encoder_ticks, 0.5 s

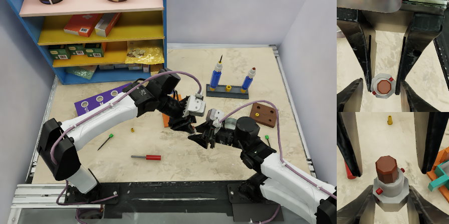R joints 33 47 16 20 -36 -7, 185 -68 162, 34 92 -17, 94 -35 -1, 28. L joints -50 91 80 -36 43 37, 187 -65 220, -20 -82 -53, -97 23 1, 34. Camera -165 22 949, 49 0 -87, -1 -100 0
2421,2586,2226,2275,1635,1965,28,1479,3089,2956,1638,2541,2467,34

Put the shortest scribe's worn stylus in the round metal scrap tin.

2421,2586,2226,2275,1635,1965,0,1479,3089,2955,1643,2539,2465,0
